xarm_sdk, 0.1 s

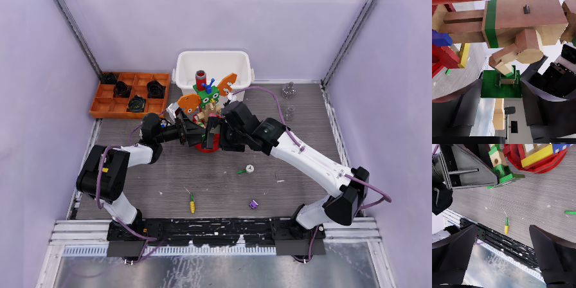R 234 2 246, 46 51 -73, 18 -86 -49, 86. L 308 47 199, 28 -96 -3, -6 -5 100, 62. Camera -171 7 968, 49 -1 -87, -1 -100 0
right.set_servo_cartesian([234.4, 2.2, 246.1, -146.3, -29.0, -6.2])
right.set_gripper_position(850)
left.set_servo_cartesian([308.1, 46.7, 199.3, 91.8, -4.4, 16.1])
left.set_gripper_position(609)

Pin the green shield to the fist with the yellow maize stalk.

left.set_servo_cartesian([309.2, 47.4, 199.3, 91.8, -4.6, 16.1])
left.set_gripper_position(451)
